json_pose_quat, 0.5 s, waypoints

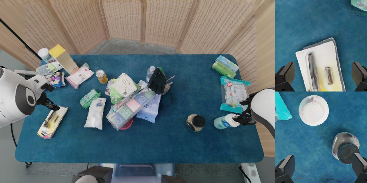R 433 -394 265, 5 8 -100, -88 48 -1, 75. L 395 494 131, 1 0 -100, -45 -89 0, 75. Camera 244 12 848, 36 5 -93, 12 -99 -1
{"right": {"position": [0.433, -0.394, 0.265], "rotation": [0.045, -0.510, 0.859, 0.022], "gripper": 0.075}, "left": {"position": [0.395, 0.494, 0.131], "rotation": [0.001, 0.972, -0.233, 0.004], "gripper": 0.075}}

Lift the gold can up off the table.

{"right": {"position": [0.468, -0.200, 0.272], "rotation": [0.204, -0.495, 0.836, 0.119]}, "left": {"position": [0.540, 0.367, 0.177], "rotation": [0.002, 0.859, -0.512, -0.001]}}
